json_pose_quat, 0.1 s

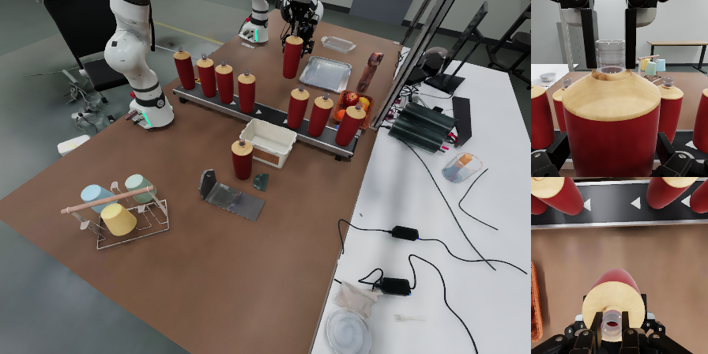R 485 -73 369, 0 0 -100, -100 -3 0, 23. L 485 -76 277, 2 -97 -26, -100 -2 0, 88. Camera 835 -1113 772, -22 55 -81, 89 45 6
{"right": {"position": [0.485, -0.073, 0.369], "rotation": [0.002, 0.718, -0.696, 0.000], "gripper": 0.023}, "left": {"position": [0.485, -0.076, 0.277], "rotation": [0.426, 0.568, -0.554, 0.435], "gripper": 0.088}}

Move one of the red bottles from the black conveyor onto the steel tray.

{"right": {"gripper": 0.000}, "left": {"position": [0.483, -0.074, 0.277], "rotation": [0.425, 0.569, -0.554, 0.434]}}
